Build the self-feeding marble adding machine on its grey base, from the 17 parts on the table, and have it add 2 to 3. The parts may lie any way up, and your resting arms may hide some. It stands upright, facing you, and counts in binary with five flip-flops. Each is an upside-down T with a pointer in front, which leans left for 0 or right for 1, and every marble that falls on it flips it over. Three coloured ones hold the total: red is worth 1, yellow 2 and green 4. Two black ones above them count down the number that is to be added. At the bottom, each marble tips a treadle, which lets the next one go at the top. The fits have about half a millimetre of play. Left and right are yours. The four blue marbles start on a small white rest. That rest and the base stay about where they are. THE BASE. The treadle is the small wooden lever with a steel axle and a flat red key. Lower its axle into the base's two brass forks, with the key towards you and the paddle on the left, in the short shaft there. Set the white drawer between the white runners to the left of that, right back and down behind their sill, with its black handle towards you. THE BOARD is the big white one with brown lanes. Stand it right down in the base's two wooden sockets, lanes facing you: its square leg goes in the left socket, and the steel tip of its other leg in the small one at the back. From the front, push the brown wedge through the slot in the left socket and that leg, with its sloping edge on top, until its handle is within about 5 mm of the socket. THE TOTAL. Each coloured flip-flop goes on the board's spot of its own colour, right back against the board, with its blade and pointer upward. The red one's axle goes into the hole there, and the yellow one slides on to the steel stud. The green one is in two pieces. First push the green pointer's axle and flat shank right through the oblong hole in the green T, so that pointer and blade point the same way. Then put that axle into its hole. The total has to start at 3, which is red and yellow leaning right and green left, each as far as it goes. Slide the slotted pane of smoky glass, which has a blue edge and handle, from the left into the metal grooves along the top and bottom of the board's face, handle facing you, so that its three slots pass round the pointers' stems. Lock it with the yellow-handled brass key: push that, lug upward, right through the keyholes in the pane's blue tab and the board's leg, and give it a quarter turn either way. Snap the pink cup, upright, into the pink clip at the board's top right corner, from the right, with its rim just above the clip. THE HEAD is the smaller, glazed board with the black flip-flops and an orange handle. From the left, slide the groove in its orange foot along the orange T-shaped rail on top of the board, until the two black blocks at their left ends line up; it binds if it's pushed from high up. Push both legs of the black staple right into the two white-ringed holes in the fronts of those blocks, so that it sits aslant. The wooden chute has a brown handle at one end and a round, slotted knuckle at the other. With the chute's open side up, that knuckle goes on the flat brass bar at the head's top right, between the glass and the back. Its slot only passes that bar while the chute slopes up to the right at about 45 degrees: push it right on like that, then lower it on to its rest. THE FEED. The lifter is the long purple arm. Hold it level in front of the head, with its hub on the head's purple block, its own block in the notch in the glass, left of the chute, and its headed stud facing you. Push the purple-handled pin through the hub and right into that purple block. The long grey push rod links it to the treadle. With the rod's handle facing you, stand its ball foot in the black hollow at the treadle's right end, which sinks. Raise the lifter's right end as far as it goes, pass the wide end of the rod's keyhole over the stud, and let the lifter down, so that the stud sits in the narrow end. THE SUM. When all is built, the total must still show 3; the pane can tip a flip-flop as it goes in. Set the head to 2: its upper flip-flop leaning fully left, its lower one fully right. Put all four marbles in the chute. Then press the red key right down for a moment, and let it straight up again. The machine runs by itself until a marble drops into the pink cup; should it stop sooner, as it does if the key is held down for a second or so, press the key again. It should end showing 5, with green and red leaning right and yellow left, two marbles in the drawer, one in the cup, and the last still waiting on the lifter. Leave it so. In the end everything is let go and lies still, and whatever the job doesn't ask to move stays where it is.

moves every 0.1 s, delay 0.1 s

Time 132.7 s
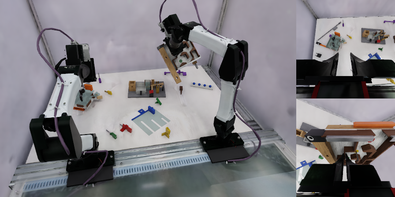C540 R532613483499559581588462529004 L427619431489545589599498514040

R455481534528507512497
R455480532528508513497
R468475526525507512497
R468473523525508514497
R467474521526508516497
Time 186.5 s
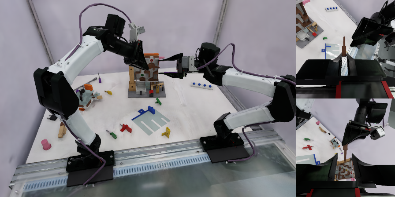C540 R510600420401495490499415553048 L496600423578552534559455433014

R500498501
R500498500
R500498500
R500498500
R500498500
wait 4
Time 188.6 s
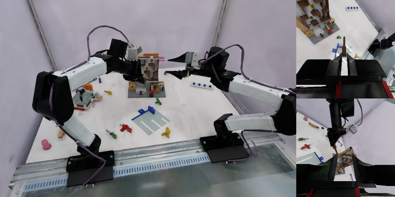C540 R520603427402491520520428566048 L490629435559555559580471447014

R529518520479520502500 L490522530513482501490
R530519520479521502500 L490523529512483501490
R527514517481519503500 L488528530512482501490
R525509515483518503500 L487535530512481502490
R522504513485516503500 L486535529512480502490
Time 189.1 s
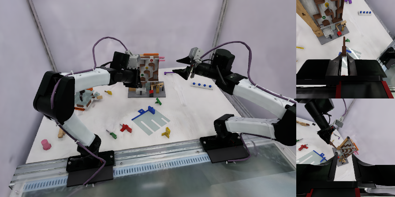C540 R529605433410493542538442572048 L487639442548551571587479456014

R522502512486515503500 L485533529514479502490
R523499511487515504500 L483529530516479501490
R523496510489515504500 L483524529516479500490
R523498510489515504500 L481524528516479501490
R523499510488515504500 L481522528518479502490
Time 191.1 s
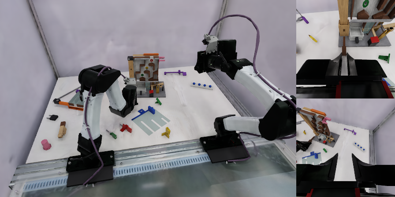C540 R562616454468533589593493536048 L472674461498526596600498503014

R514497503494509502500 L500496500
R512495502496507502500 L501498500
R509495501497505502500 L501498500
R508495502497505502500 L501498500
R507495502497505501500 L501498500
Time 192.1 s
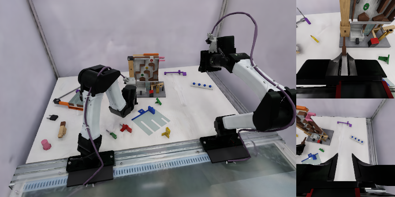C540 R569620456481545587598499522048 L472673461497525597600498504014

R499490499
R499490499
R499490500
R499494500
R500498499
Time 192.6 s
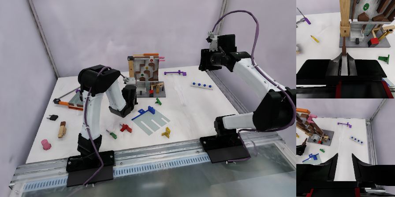C540 R569617456480543588598499522048 L472673461497525597600498504014

hold
hold
hold
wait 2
L500501503
L500501506
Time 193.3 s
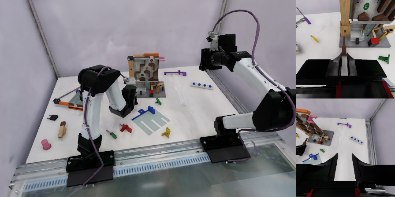C540 R569617456480543588598500522048 L472673461497525597600498504014

L500500507
L501500510
L503499513500501500490
L503499514
L501500512
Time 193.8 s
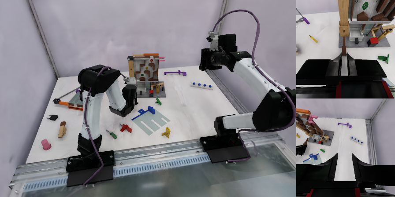C540 R569617456480543588597500522048 L473672462498525597600498502014

L499503508
L499504506
L500504506
L499504506
L499504506
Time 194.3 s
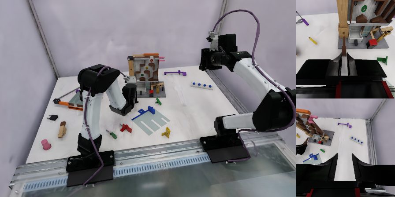C540 R569617456480543588597500522048 L473672464499525597600497502014

L499505504
L499503502
hold
hold
L500499503
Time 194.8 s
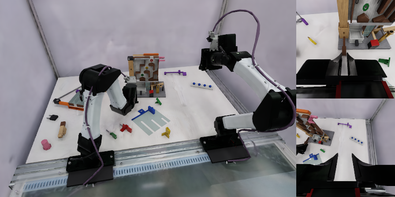C540 R569617456480543588597500522048 L473673464498526597600498503014

L500499505
L500499507
L499500507
L499502504
L499503502
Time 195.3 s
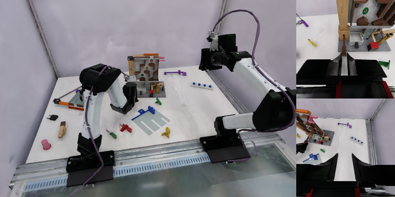C540 R569617456480543588597500522048 L473672467498525597600497503014

L500503500
L500502499
hold
hold
L500501502
L499501504
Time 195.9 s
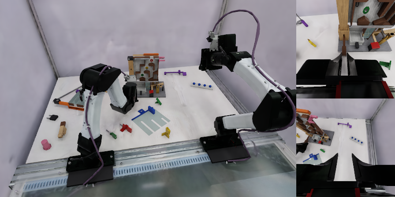C540 R569617456480543588597500522048 L473673467498525597600498502014

L499501507
L498501508
L499501507
L499501507
L500501504
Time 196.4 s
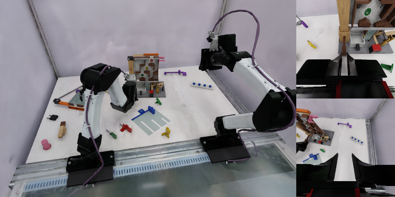C540 R569617456480543588597500522048 L472673470498525597600498503014

L500502502
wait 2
L500501503
L500501505
L500501508
L499501508
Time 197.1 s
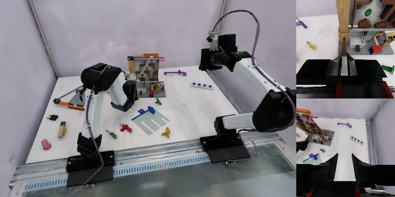C540 R569617456480543588597500522048 L472673471498526597600498503014

L500502508
L500502507
L500502508
L499502508
L499502508
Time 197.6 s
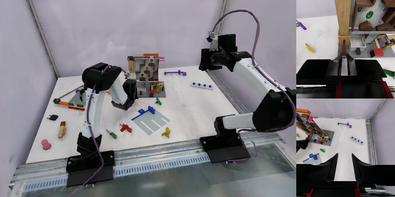C540 R569617456480543588597500522048 L472673475498525597600498503014

L499502508
L500502508
L500502508
L500502508
L499502507
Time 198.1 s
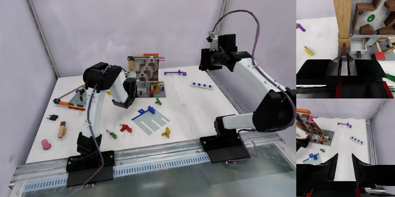C540 R569617456480543588597500522048 L472673478498525597600498503014

L500501507
L500501507
L500501506
L500501504
L500501502
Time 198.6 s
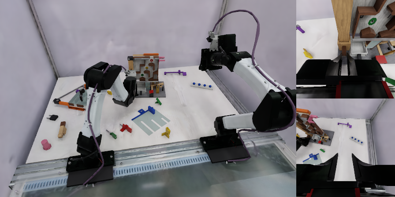C540 R569617456480543588597500522048 L472673481498525597600498503014

hold
hold
hold
L500501500500500500519
L500501500500500500518
L500501500500500500517
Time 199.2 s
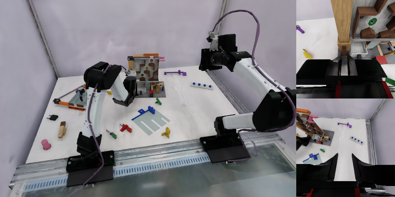C540 R569617456480543588597500522048 L472674481498526597600498503030

hold
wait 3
L501492492501499499500
L502486484502498499500
L502484480
L500483479502498498500
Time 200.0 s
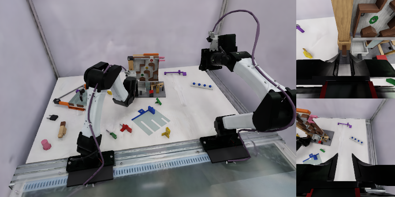C540 R569617456480543588597500522048 L472674480498527596600499503031

L501479483503498497500
L500482486502498497500
L500486487502498497500
L500489486501499498500
L501491484500500499500
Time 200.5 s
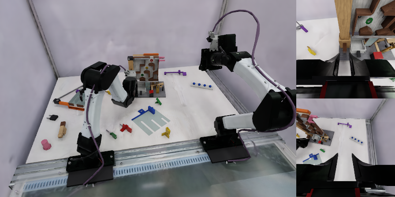C540 R569617456480543588597500522048 L472671476498526597600499503031

L501491485
L501489488
L501490491
L500492492
L500493492
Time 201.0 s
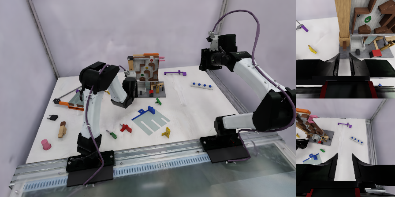C540 R569617456480543588597500522048 L472671474498526597600499502031

L500493492
L501493493
L501494496
L500498498
L499502499
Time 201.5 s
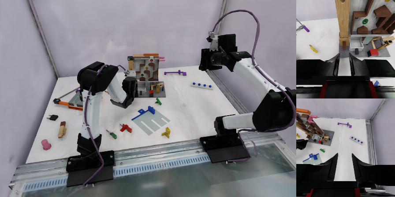C540 R569617456480543588597500522048 L472668472498525597600498503031

L499503500
L499502500
L499502500
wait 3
R487506506500498500500 L491492495498500500500
R474512511499495500500 L482483490496500500500
R468515513499494500500 L479478487496500499500
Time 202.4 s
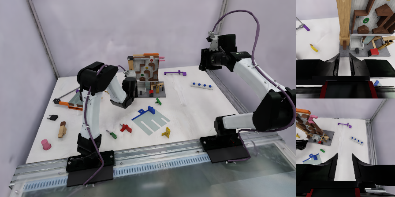C540 R566618457478543588597499525048 L471668470497528596600499503031

R463514513499494501493 L476470486497500498500
R462512512500496502493 L475473483496500499500
R460509511501495502495 L475480477493500500500
R457507509501495502500 L474482475492500501500
R458509507501496502500 L473483474492500502500
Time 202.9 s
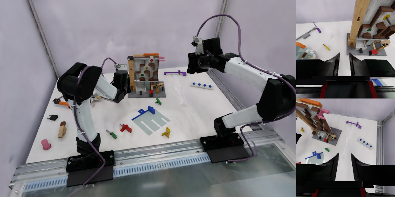C540 R552625460469546583593499536042 L461655465495527596600496506031

R457510504501496502500 L473485473491501502500
R457510501501496503500 L477489477491501503500
R458511499501496503500 L482492481492502503500
R458511498501496503500 L487494486493502503500
R458512494501496502500 L488492489494503503500
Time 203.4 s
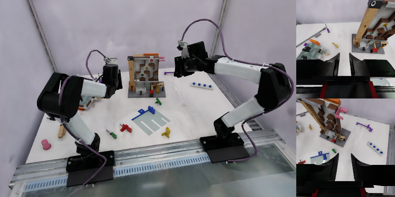C540 R533631459459546578588499547042 L451644457492531595599496509031

R457512492501496502500 L488486491496502503500
R458512490501496502500 L488479493498502502500
R460513488500497502500 L484472489498502502500
R461513486500497503500 L479468485497502502500
R461514484500497503500 L475467480496501502500
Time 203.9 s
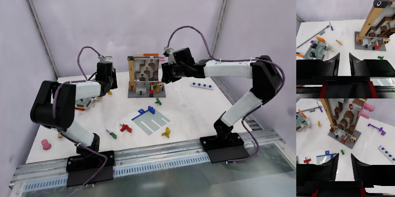C540 R518636454452547574583498555042 L446640452491535593599497511031

R474509489 L484476485497502502500
R475509488501499502500 L486481483495503502500
R474509485501499502500 L485484480493504502500
R466513479501497502500 L478478476493503502500
R464517474500496501500 L477470474495502501500
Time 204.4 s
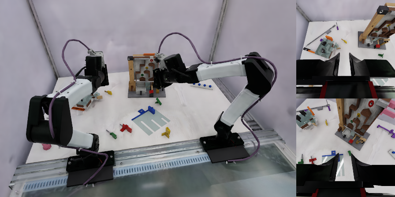C540 R506640448446545571579499561042 L437631444489538592599497513031

R467518474500496501500 L482470473496503501500
R469516474500497502500 L486476473494504501500
R470515472501497503500 L490486477493504501500
R471515470501497503500 L493491481493503501500
R472516469501497503500 L495494484494503500500
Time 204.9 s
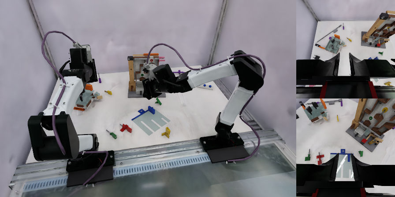C540 R493648436439546565572498569042 L428620434486540591599497517031

R474516469500497503500 L498496490495503500500
R475516468500498503500 L499494495497503501500
R477517468500498502500 L502494500499504501500
R479518466501498502500 L503493502500504501500
R481521466501497502500 L502492503501504501500
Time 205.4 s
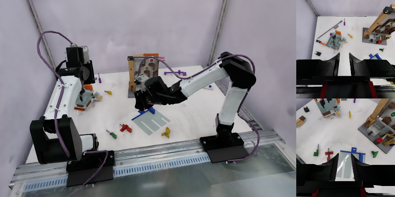C540 R482656420432545558565498576042 L426621430486545588599497517031

R483521467501498503500 L501491504501503501500
R486522470500498503500 L501492504501503501500
R488519475500499503500 L501495503
R491516480500500503500 L501500502
R493513484500501503500
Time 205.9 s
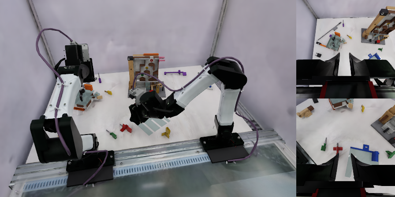C540 R477665408428544553559498581042 L427619431489544589599497514031

R495510487500502503500
R497507491500502502500
R497506493
R497505493500501502500
R497506492
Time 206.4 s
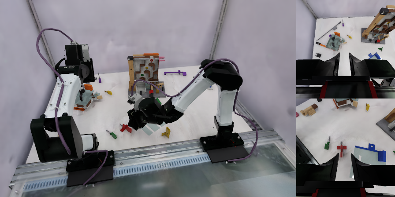C540 R475667404426542553558499582042 L427619431489545589599498513031

R497507491
R497507490500500501500
R498507491
R499505494
R500504496
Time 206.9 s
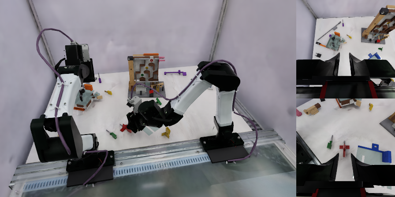C540 R474669401424541551556500583042 L427619431489545589599498513031

R501504498
R501504498
R502504498
R502504498
R502504498
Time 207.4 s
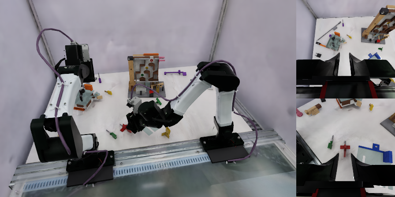C540 R474669401424541551556500583042 L427619431489545589599498513031

R502503500
R501502501
hold
hold
hold
